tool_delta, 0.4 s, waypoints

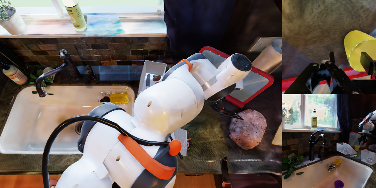R 327 741 384, 4 99 16, -69 -9 71, 50. Camera 850, -1 88 47, 100 1 0

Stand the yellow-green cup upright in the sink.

R491511543497497499499
